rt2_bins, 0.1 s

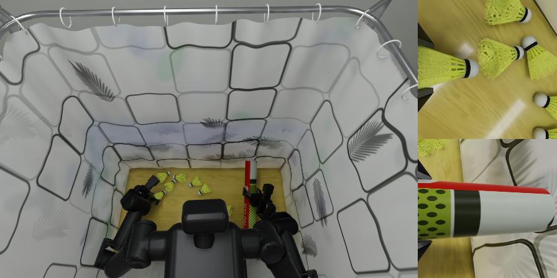R 331 -248 145, 79 31 -53, 13 -93 -35, 66. L 316 296 65, 18 -32 -93, -72 -68 10, 47. Camera -120 -19 1436, 52 0 -85, -2 -100 -1

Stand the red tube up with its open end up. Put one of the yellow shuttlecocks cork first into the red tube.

0 130 128 132 125 121 128 197 128 128 128 128 128 128 191
